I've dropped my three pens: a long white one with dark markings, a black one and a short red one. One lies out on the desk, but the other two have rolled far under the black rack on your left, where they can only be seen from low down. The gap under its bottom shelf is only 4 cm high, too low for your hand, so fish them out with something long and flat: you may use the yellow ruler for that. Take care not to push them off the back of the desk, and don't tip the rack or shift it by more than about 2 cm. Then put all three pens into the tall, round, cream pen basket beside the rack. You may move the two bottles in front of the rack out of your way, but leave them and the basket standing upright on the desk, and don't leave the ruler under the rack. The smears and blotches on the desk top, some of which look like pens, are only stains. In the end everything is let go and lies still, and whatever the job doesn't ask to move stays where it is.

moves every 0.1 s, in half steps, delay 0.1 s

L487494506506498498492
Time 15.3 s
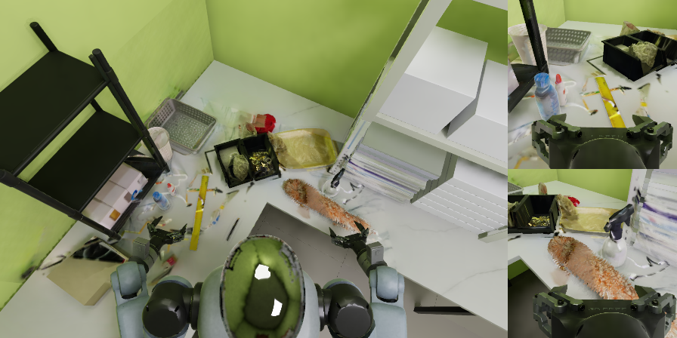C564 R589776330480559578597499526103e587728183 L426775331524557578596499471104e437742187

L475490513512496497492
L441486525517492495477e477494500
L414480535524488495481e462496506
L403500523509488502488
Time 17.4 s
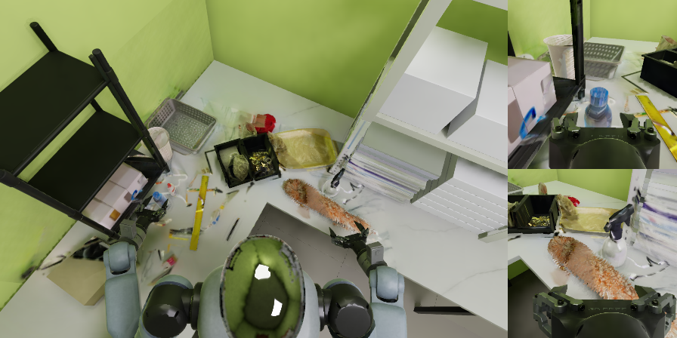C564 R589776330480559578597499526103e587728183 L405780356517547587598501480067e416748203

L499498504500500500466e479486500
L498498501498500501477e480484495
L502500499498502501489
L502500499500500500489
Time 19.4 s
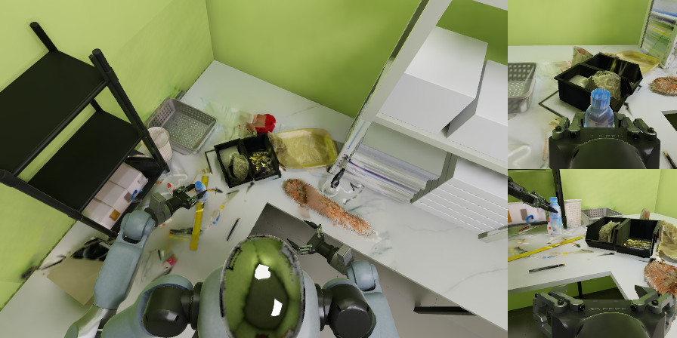C564 R542781325431539561568504573103e599730192 L451767362556550566577496437044e386736225

R399514489511466509500 L631506521504512499490e490520584
R399514489512466511500 L626508527506506500490e503526584
R402516490510466512500 L626514520506506500490
R406516491509466510500 L627514522506504498490
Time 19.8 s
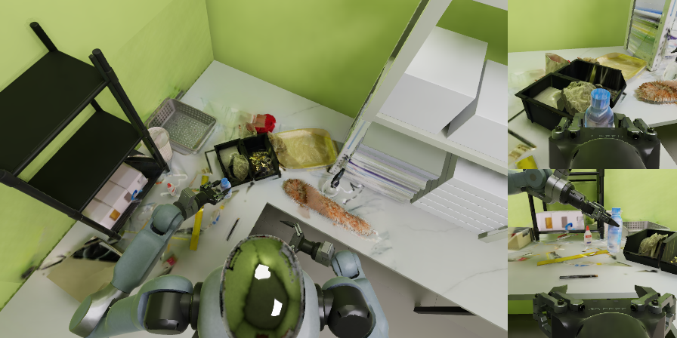C564 R521783322415528544547502588103e603741204 L476770367560549563573499432044e386742241

R432512494506476507500 L599520520
R456508498504486505500 L575524516502502499490e521522552
R479506498503494503500 L536536511e495496535
R494504500 L510540506
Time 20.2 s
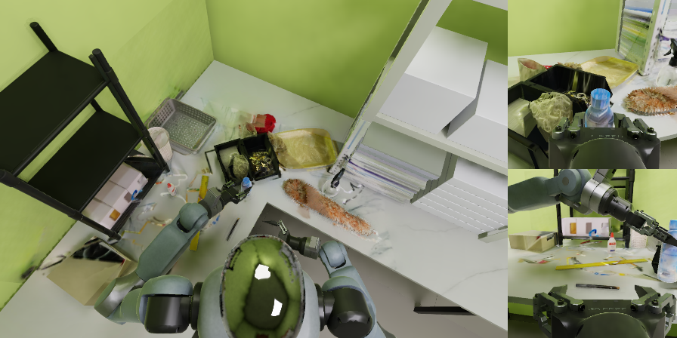C564 R506786321407521529530500595103e602750215 L498775370562547563572500430044e395753253

R498502501 L497536503
L498524501
L500510500500500500531e483484513
L501504502500500500531e476478519
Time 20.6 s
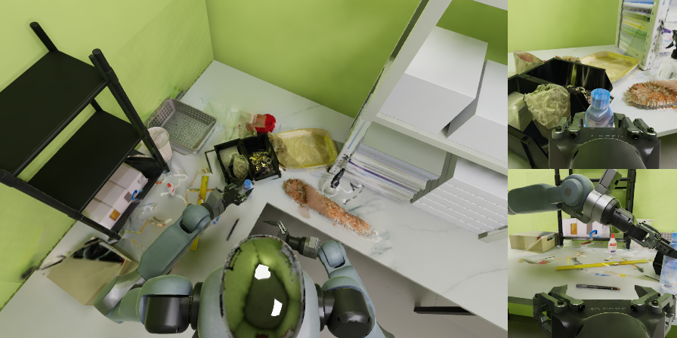C564 R505786321407521529529500596103e602750215 L499781371562547563572500430047e394752254

L497502503501500502523
L498500501500500500507
L499500502
hold
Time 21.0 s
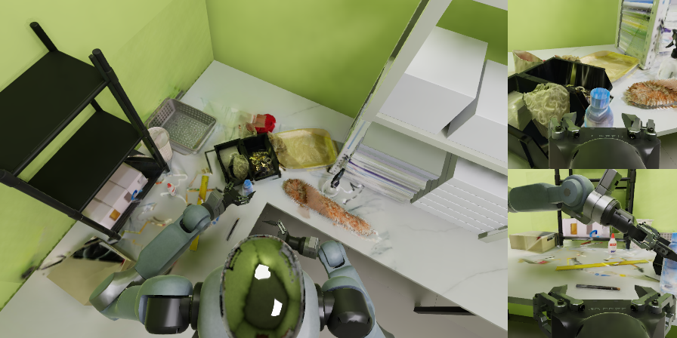C564 R505786321407521529529500596103e602750215 L499781371561547563571501430074e391749255

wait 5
L490490488
L479480477
L455460457501498502500
L436446441500496500500e425404448
L413462443499484498500e425388434
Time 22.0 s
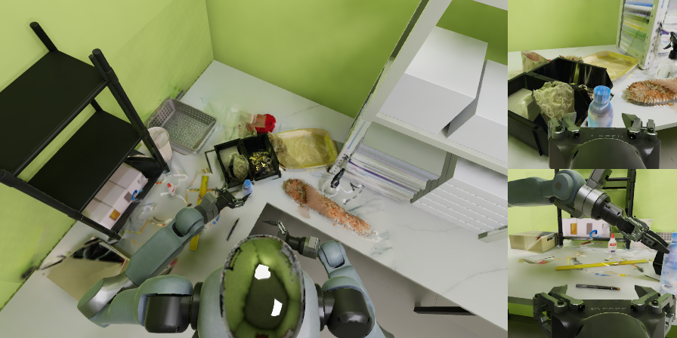C564 R505786321407521529529500596103e602750215 L491776365561548564573500431074e385742249

L397488450496472501500
L390514456491464498500
L387522468491460498500
L382532473487460499494
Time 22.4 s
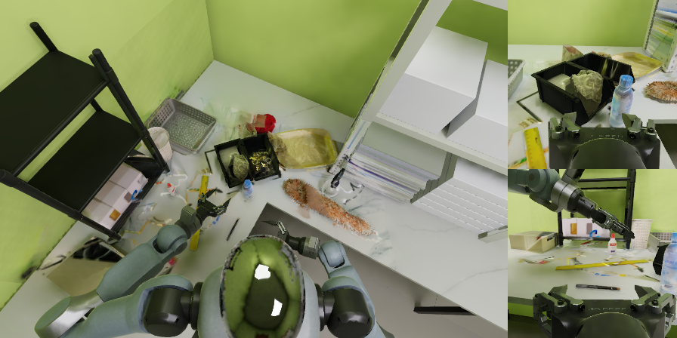C564 R505786321407521529529500596103e602750215 L469774357545549575586497450074e374722235

L383528477487462499494e510468426
L379520484487466504494e519486428
L377516491485468504500
L375502506484474509500
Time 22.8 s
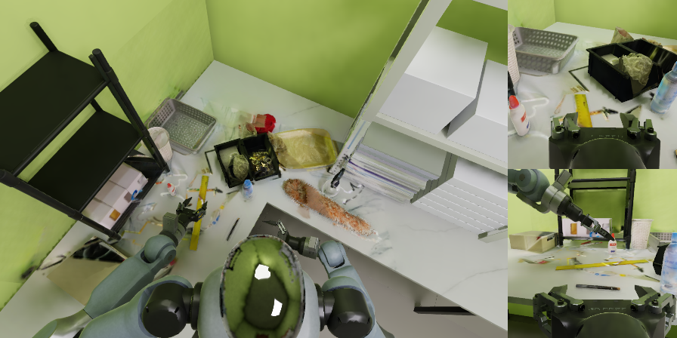C564 R505786321407521529529500596103e602750215 L444779354524557579597493475068e375714222

L375500513479480512500
L383490521479486512500
L393488524480488512500
L422490520488492510500e473452537
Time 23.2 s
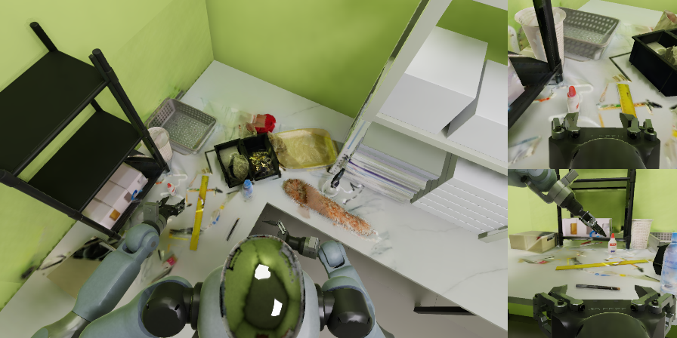C564 R505786321407521529529500596103e602750215 L420779356510570571599497489067e375711221

L450492514493496506500e472444533
L477504500495498504500
L489502499
hold
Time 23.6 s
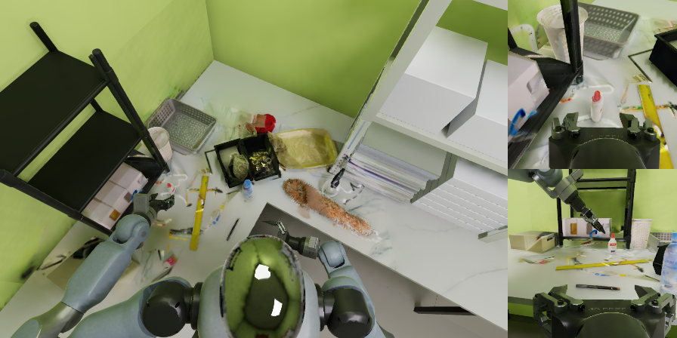C564 R505786321407521529529500596103e602750215 L411778359505573568600500493067e371704226

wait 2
L501512510
L502522520
L498538536499500502494e471448581
L497552547499500502494e466426616
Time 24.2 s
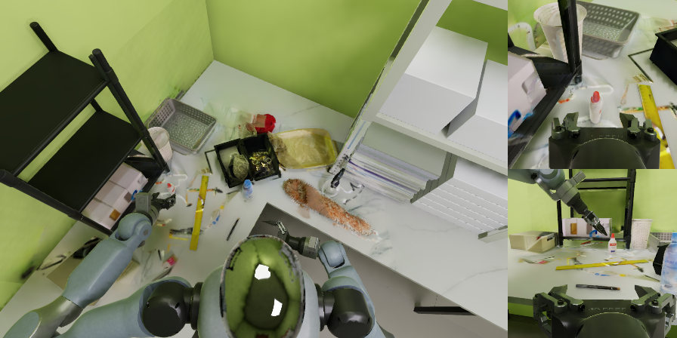C564 R505786321407521529529500596103e602750215 L412780360505573568600500492067e370703229

L494558545499502502485
L489556543499500502487
L491540534499500502487
L493532519497500503493
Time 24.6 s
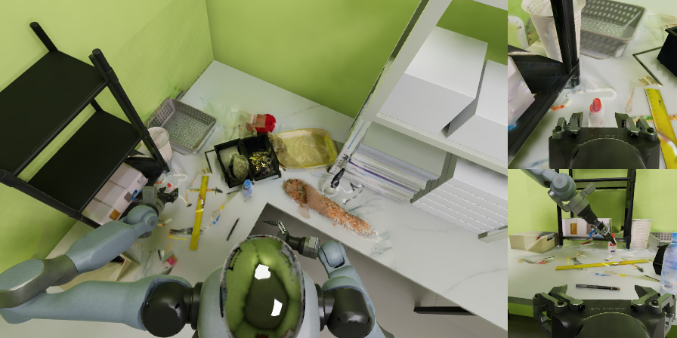C564 R505786321407521529529500596103e602750215 L413790371506573568600499493052e365685257

L495520505499500502463
L497504503501502502466
L498500501500500500477
L498500501500500500481
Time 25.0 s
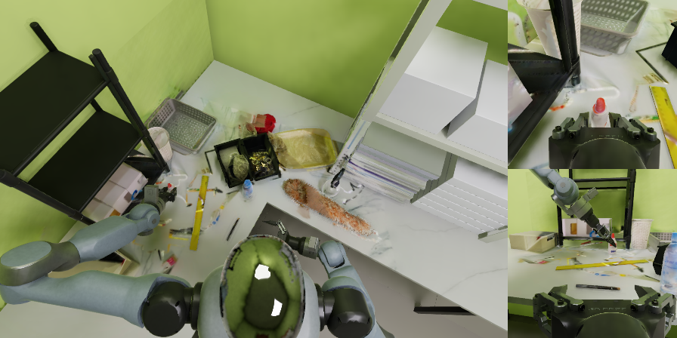C564 R505786321407521529529500596103e602750215 L412794373505574567600500492032e366679267

L498500501500500500481
L498500501500500500481
L502482499
L508464500
L546452495500508500490
L578452490498516499490
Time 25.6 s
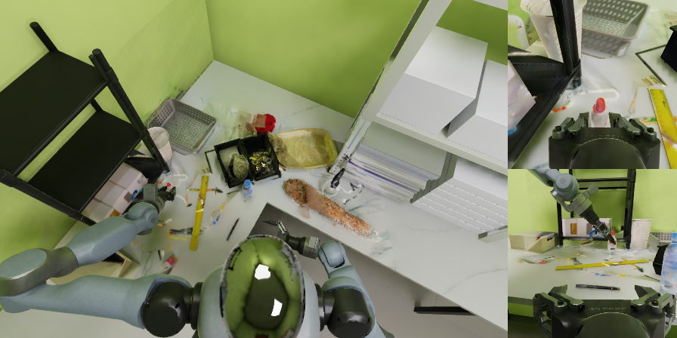C564 R505786321407521529529500596103e602750215 L412791372504574567600500493032e365681263

L614462484498522499490
L630474482498526499490
L642486472496524499490
L635492470498518501490
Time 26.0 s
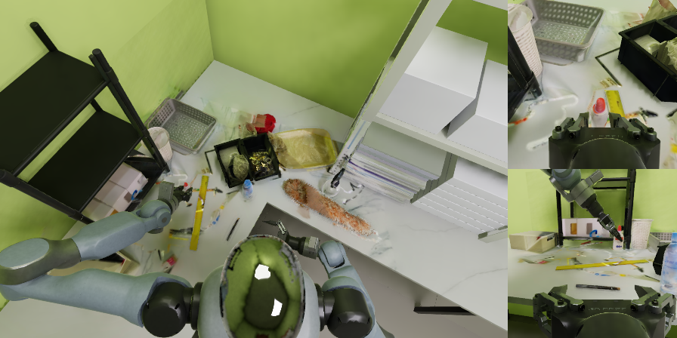C564 R505786321407521529529500596103e602750215 L435783369515576564597500478032e368676272

L640500465499516498490e543482615
L637506463499512498490
L637508463500508500490
L639508463502506499490
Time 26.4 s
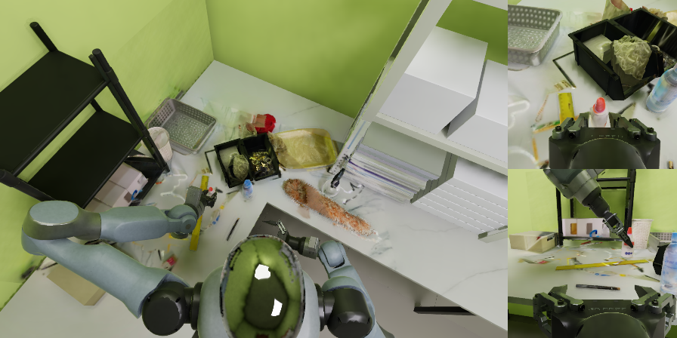C564 R505786321407521529529500596103e602750215 L462783364520575563595500470032e378672296

L639510461e593548623
L637512461502504499490e604560612
L616518469
L595524475501504498490
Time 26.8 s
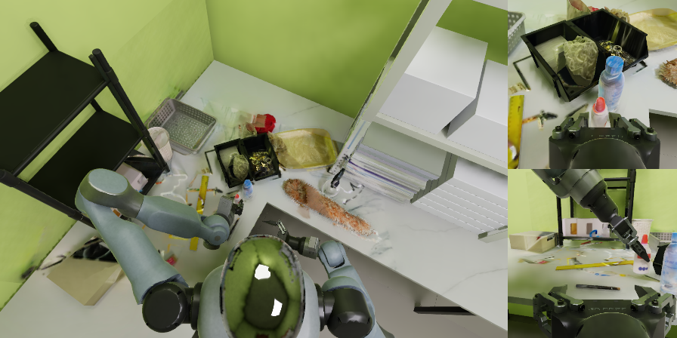C564 R505786321407521529529500596103e602750215 L487784358520574564595501468032e396678320

L547534491
L518542497
L501536502
L501524502
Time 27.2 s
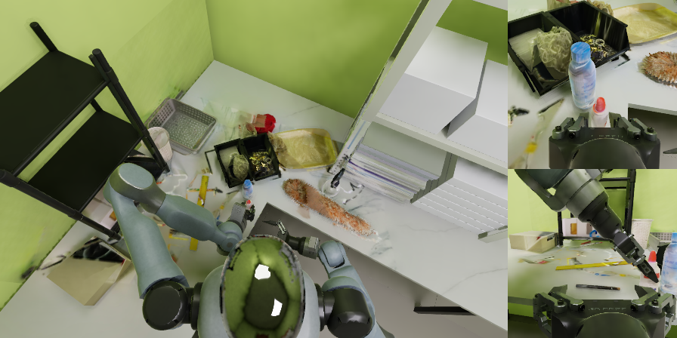C564 R505786321407521529529500596103e602750215 L499792354522574564594500467032e409688329

L501512502500500500531
L500506500500500500531
L502500501500502500525
L502500501500502500508
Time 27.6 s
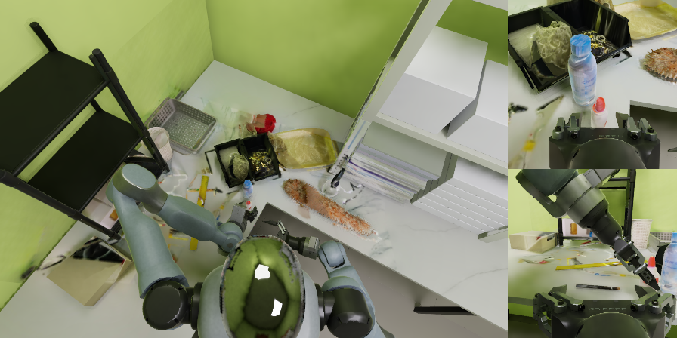C564 R505786321407521529529500596103e602750215 L499794354522574564594500467058e409689330

hold
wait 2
L494484487497500503500
L490468474493502504500
L485448446485504504500
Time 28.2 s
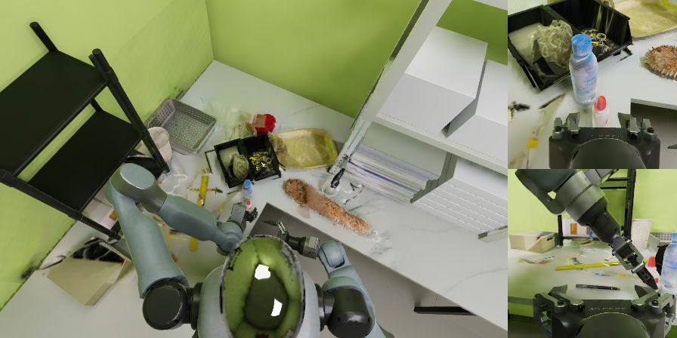C564 R505786321407521529529500596103e602750215 L498792353521576562594501467062e408687329

L470440423477506508500
L454466405470510511484
L439500395464510512484
L430520399465508514477
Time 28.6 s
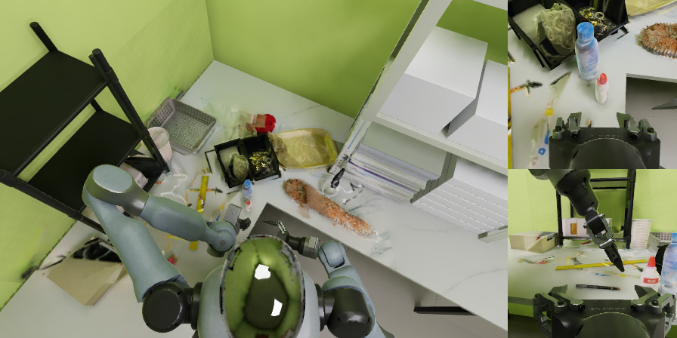C564 R505786321407521529529500596103e602750215 L489786336517588545593501462053e399677322

L434526406466508514485e447492451
L452520434476506509487e462500463
L472512460485504504494
L487506483494502502500
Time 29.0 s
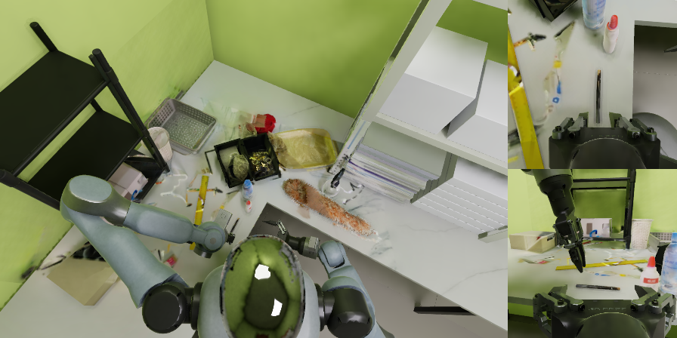C564 R505786321407521529529500596103e602750215 L477791320511596524591500458033e390675313

L496502495
hold
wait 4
L502514501504500499500
L505528505509500495500
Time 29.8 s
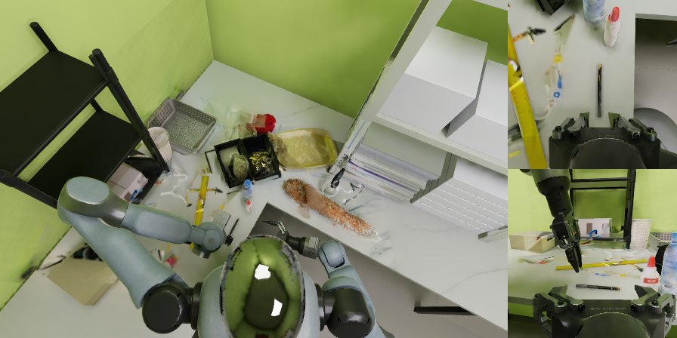C564 R505786321407521529529500596103e602750215 L476791319511596524590500457031e389675312

L502540501511502495500
L501544502511502495500
L500538500507500496500
L500528500508500498500
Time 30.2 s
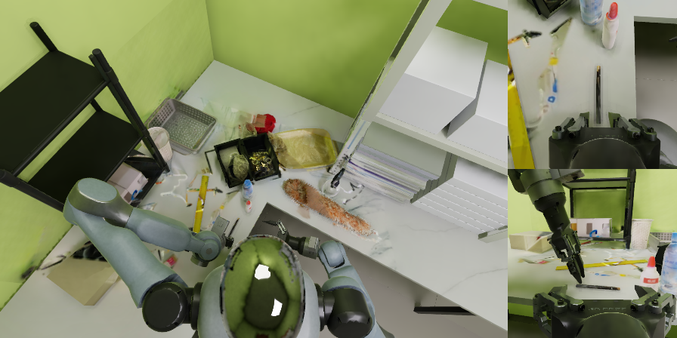C564 R505786321407521529529500596103e602750215 L477798320516593532590500456031e389682314

L501520502
L497516497
L497510503500500500491
L499510502500500500491
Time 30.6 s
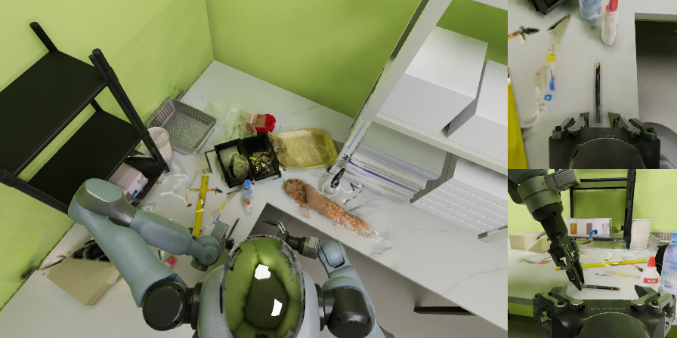C564 R505786321407521529529500596103e602750215 L478802319517592534590500456030e390685315

L497506503500500500472
L497506503501500502476
L495504504501498502487
L497504503501500502494
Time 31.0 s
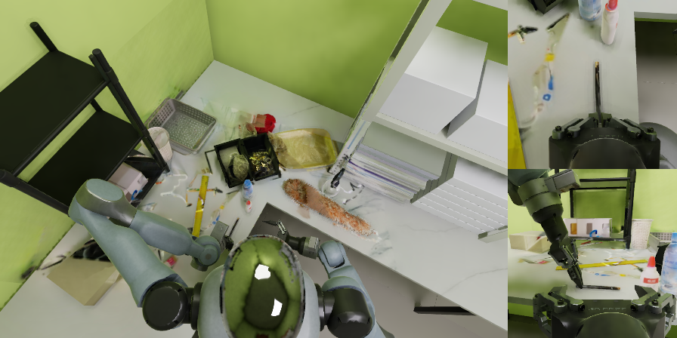C564 R505786321407521529529500596103e602750215 L478803319517592534590500456007e390686315

L497504503501500502494
L497504503501500502494
L497504503
L497504503
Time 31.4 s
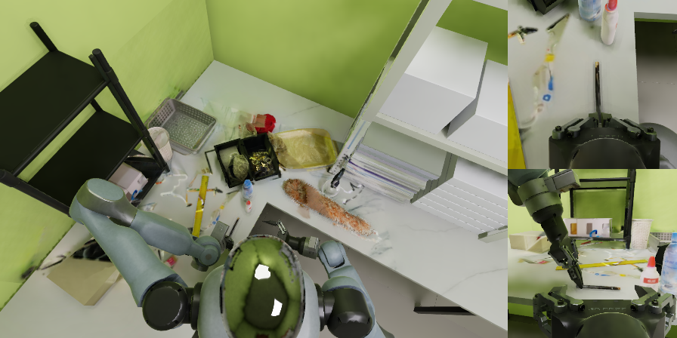C564 R505786321407521529529500596103e602750215 L478803320517592535590500456007e390685315

L496504501
L496504501
L496504501
L496504501
L496504501
L496504501
L496504501
L493486504495500504494
L490468507489500505494
L494442524491502505494
L495428533491504507494
L489426565502514506494
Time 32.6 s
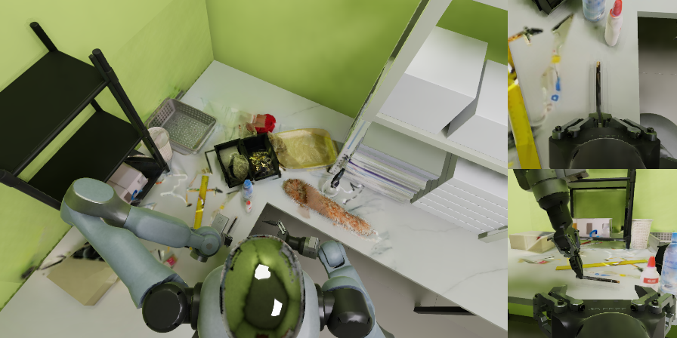C564 R505786321407521529529500596103e602750215 L475796321513596526589500455007e388677312

L485428594510522506494
L475432611514524506494
L475432619518528505494
L472432622520528505494
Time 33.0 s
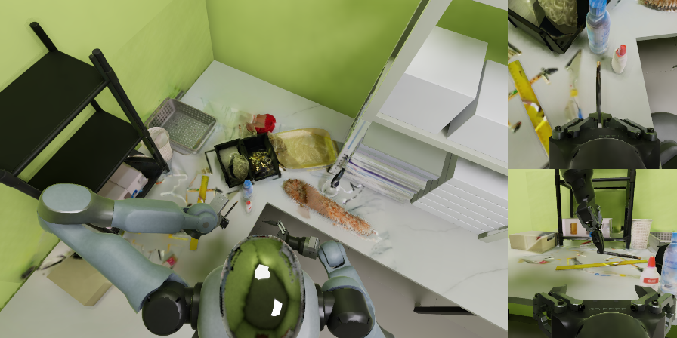C564 R505786321407521529529500596103e602750215 L472782337514595529579506439007e384665303

L472432620518528505495
L471434618516526506495e508442477
L469434619516526506494e518432484
L458434616515526510495
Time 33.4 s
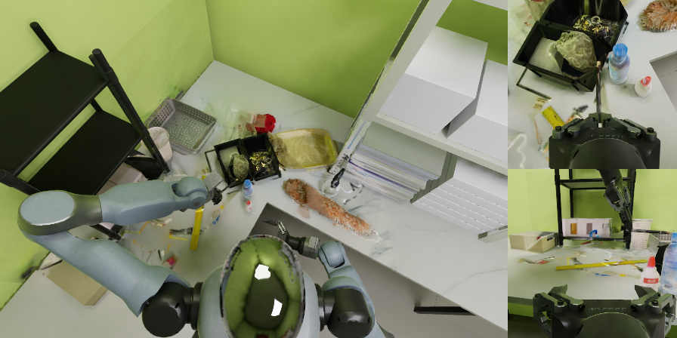C564 R505786321407521529529500596103e602750215 L468769360519591536563517424007e382657296

L451436614512524511495
L444438611508524514494e541434505
L433440610505524519495e561420516
L418442606501522527495
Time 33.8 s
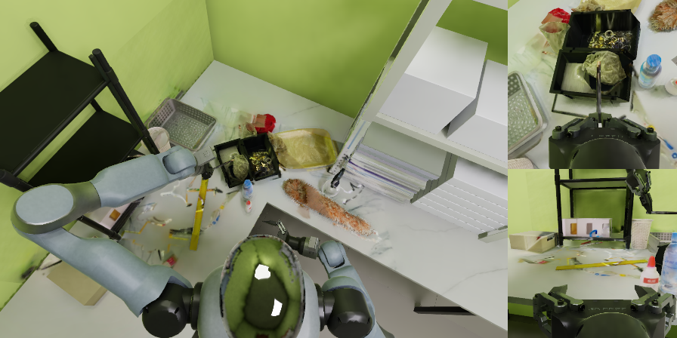C564 R505786321407521529529500596103e602750215 L459757380519591537543526414007e388646296

L408446603496518530494
L399450593491516534494
L392454587490514538494e603450548
L382462575485510542495e611464556
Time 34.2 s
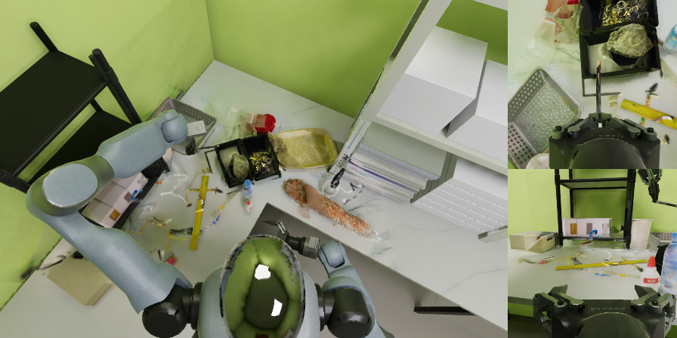C564 R505786321407521529529500596103e602750215 L441748397503596528522527406007e404635304

L375468564480508547495
L374476554480506547495
L379480549480504547495
L380480544479504550495
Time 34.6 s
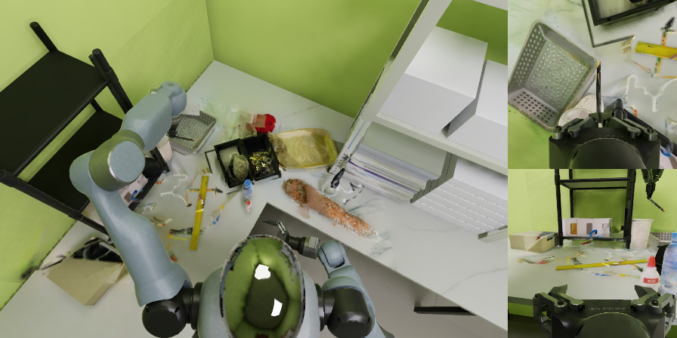C564 R505786321407521529529500596103e602750215 L419744406476596515508518402007e423632315

L381480544479504550495
L391482541480504545495e536588562
L399484539482504540495e522596556
L436492531491502526495
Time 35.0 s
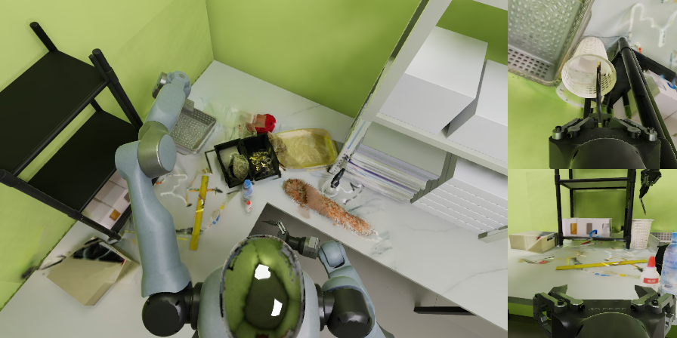C564 R505786321407521529529500596103e602750215 L391741413441581499500498400007e436647330

L458490522495500518495
L481490514498500509495
L496496509
L502494506
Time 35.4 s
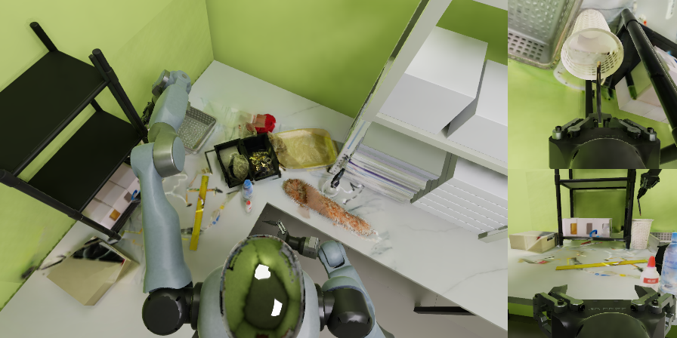C564 R505786321407521529529500596103e602750215 L384740416432574495500494400007e439657335

L504496505
L504496505
L503496503
L501496504
L501498504
L501498504
L501498504
L501498504
L501498504
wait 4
L504518501
L504536501
L506570498
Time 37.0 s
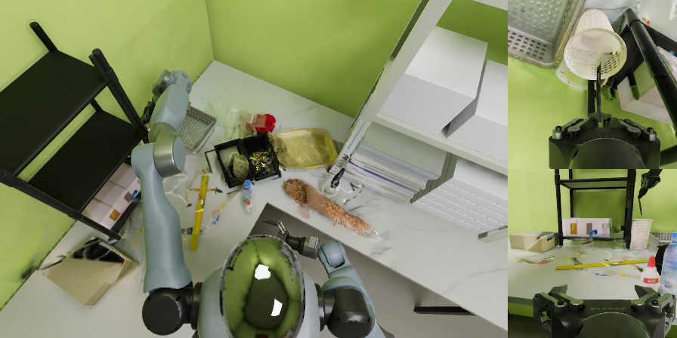C564 R505786321407521529529500596103e602750215 L384740417432573496500495400007e439657335

L508594498
L509598495
L508586498
L505578503
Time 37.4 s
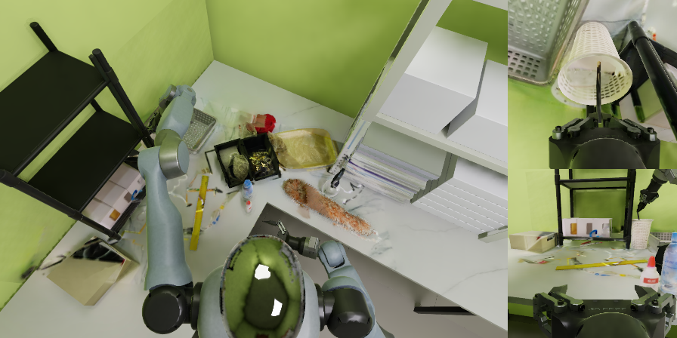C564 R505786321407521529529500596103e602750215 L385759417432573496500494400007e439668338

L502578501e490560509
L502560499e487548506
L502542499
L501516504502500499520
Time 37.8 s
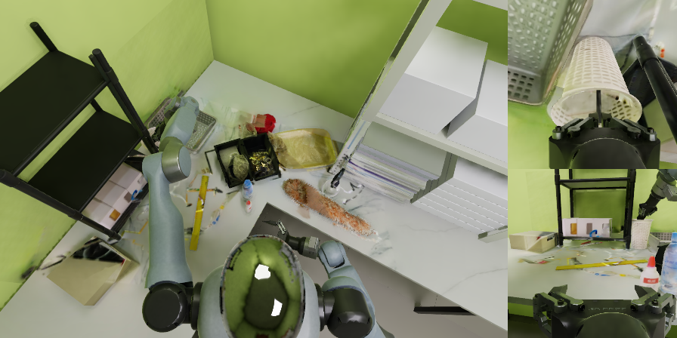C564 R505786321407521529529500596103e602750215 L385773416432573496500494400007e438677339

L501506502500500500520
L502500501500500500515
hold
hold
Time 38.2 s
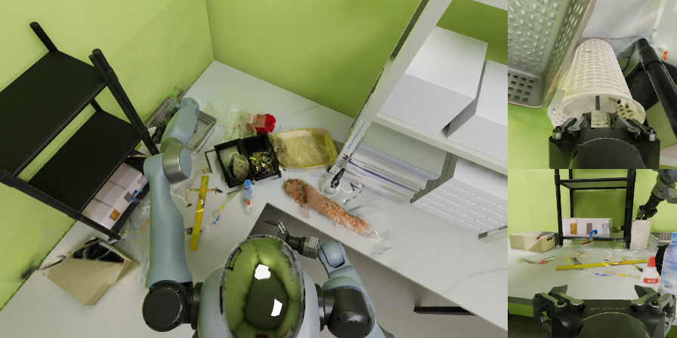C564 R505786321407521529529500596103e602750215 L385775417432573496500494400025e438679339

hold
L506482500
L513462501
L530434502499502498500
L543420498497506497500
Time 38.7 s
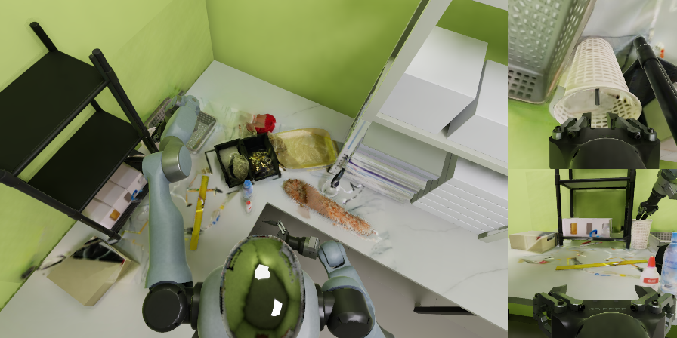C564 R505786321407521529529500596103e602750215 L387769417432573496499494400025e439674339

L573444492493522490509
L595478482487536485509
L600510455481542485512e472422468
L591522441481544483508e455434465
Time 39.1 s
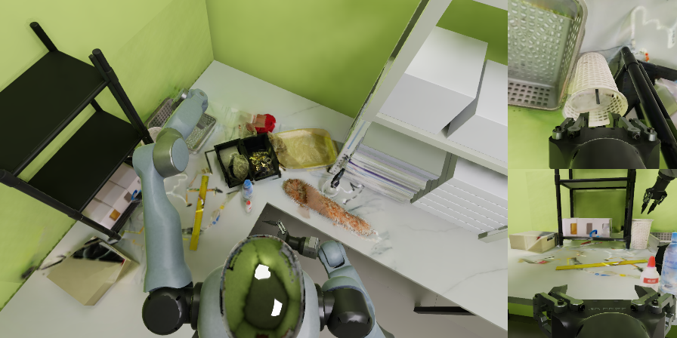C564 R505786321407521529529500596103e602750215 L402759415438578504480490402033e438657334

L579534413479544479508
L566532396481544483505
L555536378481542483500
L551538371481542483500e422460445
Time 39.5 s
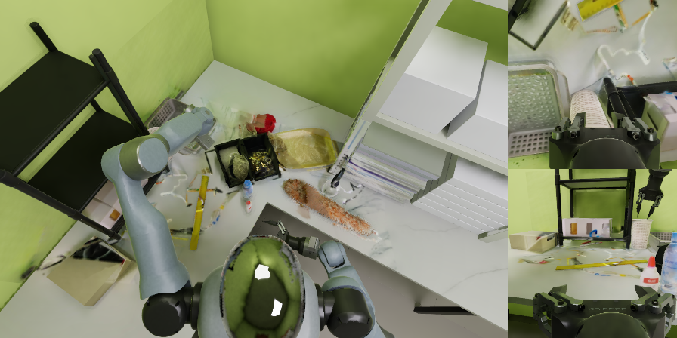C564 R505786321407521529529500596103e602750215 L416764399451586512449483416042e428643325

L544538367481542483500e420472444
L547540366481542483500
L539538364483540484500
L534538364483538484500
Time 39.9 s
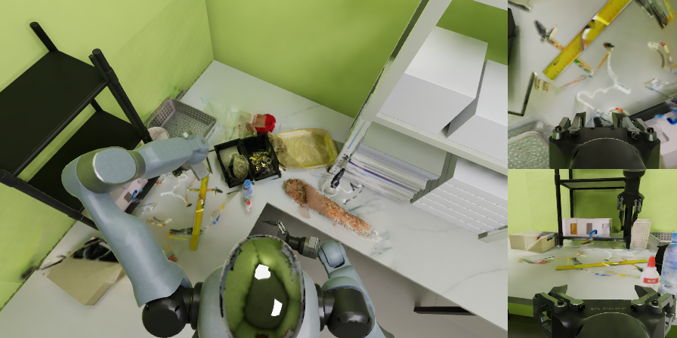C564 R505786321407521529529500596103e602750215 L425772375466593515424482438042e414637314

L530538363481538485500
L530536365483538484500e434508450
L528536365483536484500e432516451
L534536364483536484500
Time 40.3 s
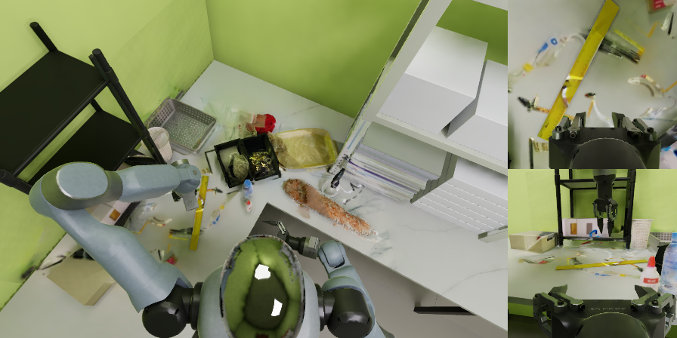C564 R505786321407521529529500596103e602750215 L430779349480597512408485464042e402636304

L531534367485538485500
L530534365483538484500
L528532372484532486500e455526467
L526528385486530487500e459530472
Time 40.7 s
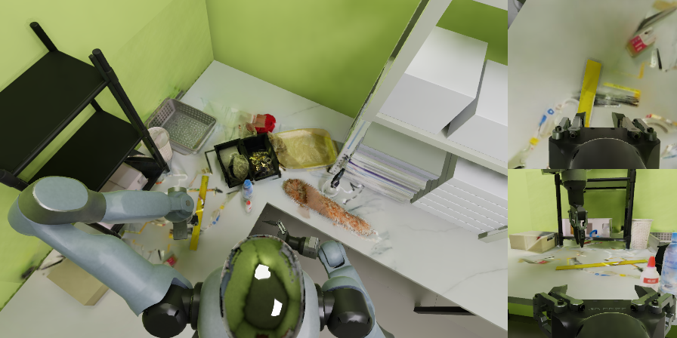C564 R505786321407521529529500596103e602750215 L436785326492599506401493490042e394638297

L520520415488522489500
L512512447492512494500
L504504478
L503502489
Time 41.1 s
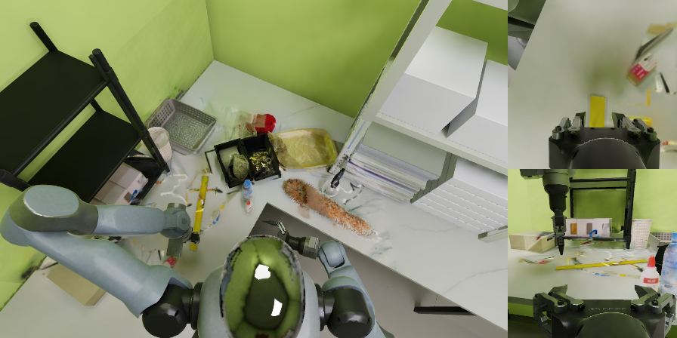C564 R505786321407521529529500596103e602750215 L439790309499600500400499507042e388642293

hold
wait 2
L499520498
L498540499500502500500
L496546501
